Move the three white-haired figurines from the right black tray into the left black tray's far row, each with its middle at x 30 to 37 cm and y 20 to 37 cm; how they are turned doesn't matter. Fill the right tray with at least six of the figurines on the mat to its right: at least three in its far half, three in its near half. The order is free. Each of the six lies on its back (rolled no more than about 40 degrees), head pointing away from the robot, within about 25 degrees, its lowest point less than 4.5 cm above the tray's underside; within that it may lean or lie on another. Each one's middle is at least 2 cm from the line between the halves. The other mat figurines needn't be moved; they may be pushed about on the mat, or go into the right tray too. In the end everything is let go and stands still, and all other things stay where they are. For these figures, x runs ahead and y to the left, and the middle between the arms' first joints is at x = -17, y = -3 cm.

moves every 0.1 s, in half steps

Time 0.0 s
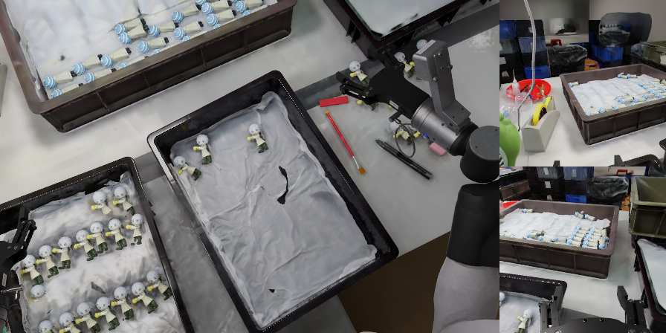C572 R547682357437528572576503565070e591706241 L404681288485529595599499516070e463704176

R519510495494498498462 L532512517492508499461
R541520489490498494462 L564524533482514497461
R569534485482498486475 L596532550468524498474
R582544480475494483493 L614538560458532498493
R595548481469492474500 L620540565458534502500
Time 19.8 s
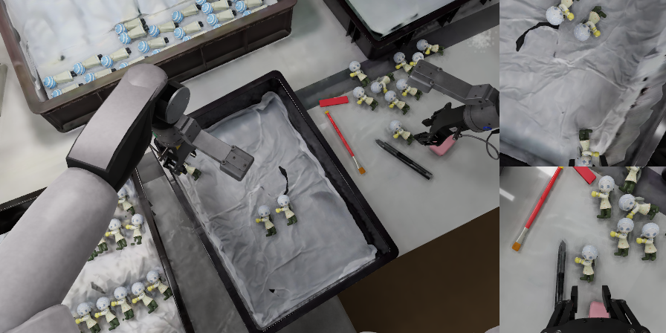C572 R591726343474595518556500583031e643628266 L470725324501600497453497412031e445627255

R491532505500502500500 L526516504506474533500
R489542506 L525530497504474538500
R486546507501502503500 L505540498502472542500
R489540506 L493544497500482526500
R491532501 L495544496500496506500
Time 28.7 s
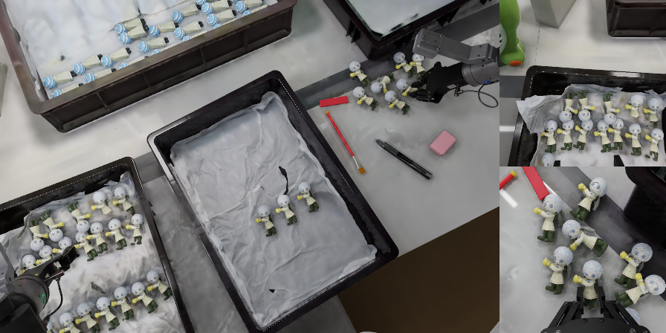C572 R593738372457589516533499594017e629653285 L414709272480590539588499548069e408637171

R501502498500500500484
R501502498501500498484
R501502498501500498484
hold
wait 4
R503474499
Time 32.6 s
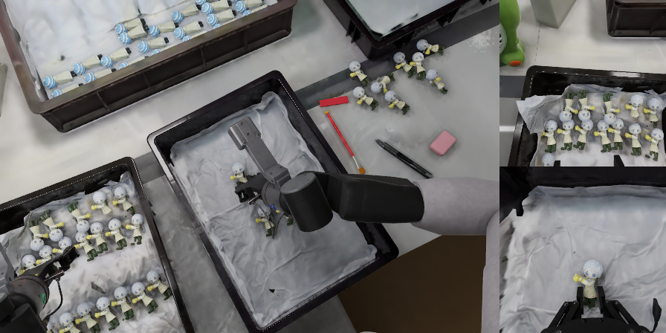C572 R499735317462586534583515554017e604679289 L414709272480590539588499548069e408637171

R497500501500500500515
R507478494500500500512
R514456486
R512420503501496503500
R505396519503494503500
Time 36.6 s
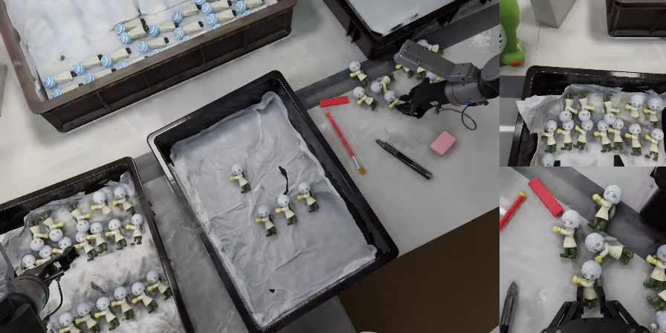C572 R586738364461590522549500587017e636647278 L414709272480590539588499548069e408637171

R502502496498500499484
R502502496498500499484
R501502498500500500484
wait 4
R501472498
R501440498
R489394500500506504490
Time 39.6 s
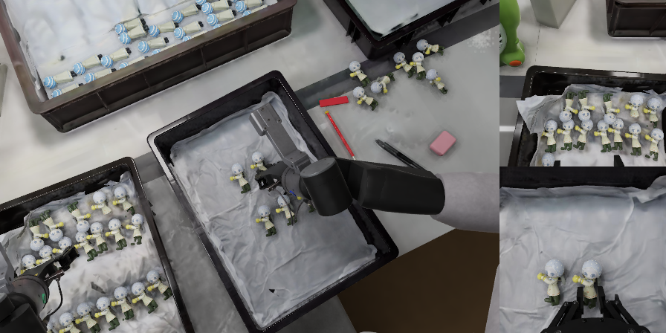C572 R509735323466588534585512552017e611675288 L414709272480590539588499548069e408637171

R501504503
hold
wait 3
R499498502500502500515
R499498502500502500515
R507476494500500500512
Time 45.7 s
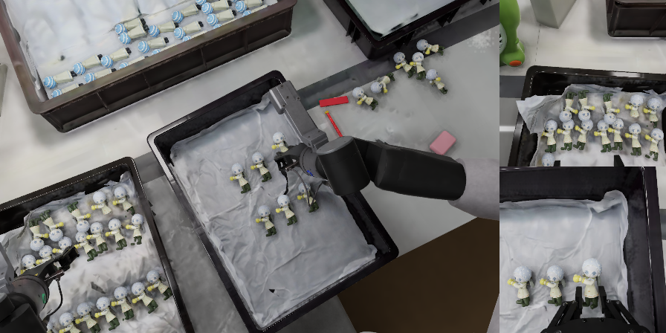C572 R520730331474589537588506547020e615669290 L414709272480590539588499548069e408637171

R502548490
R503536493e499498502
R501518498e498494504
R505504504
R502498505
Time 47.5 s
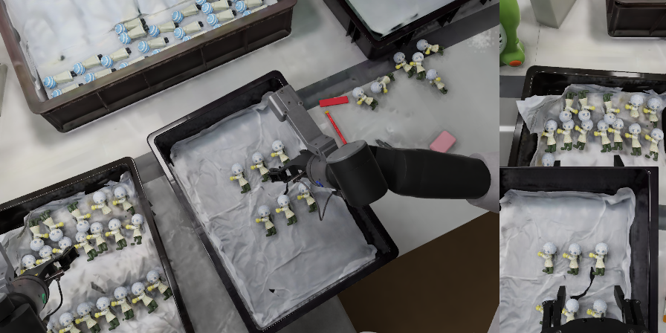C572 R520712320472590532584507553066e617661292 L414709272480590539588499548069e408637171

R482454465504494502508
R489478480
R494492493e497486507
hold
hold
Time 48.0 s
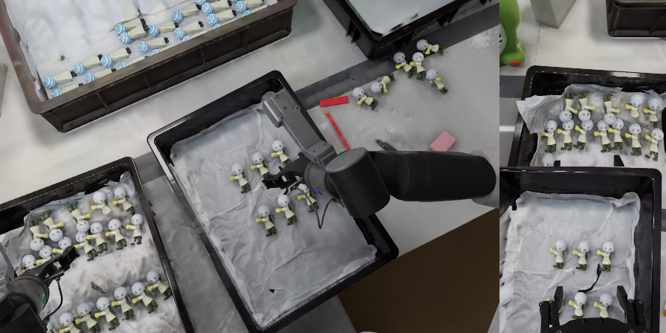C572 R518708317471590534583506555069e616656295 L414709272480590539588499548069e408637171

hold
hold
hold
hold
hold
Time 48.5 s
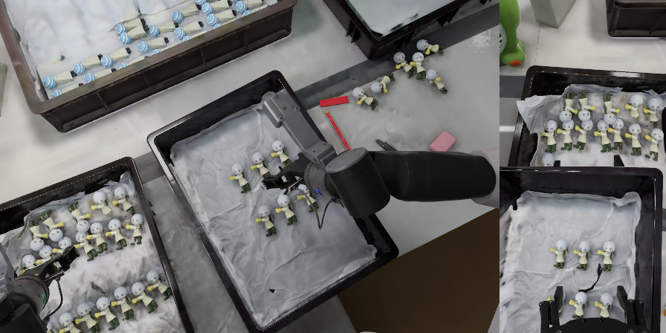C572 R518708316471590533583506555069e616656295 L414709272480590539588499548069e408637171

hold
hold
hold
hold
hold
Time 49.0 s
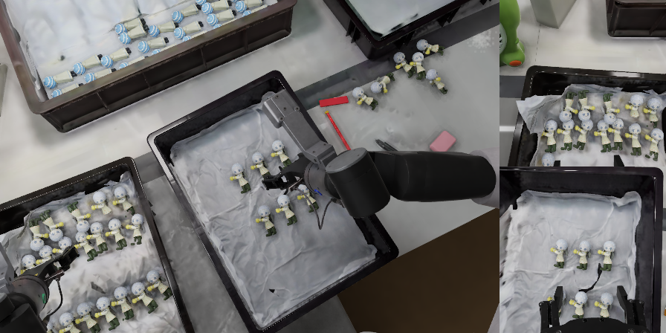C572 R518708316471590533583506555069e616656295 L414709272480590539588499548069e408637171

hold
hold
hold
hold
hold
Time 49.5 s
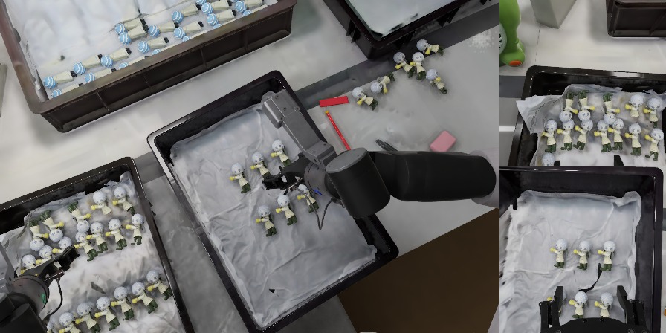C572 R518708316471590533583506555069e616656295 L414709272480590539588499548069e408637171

done
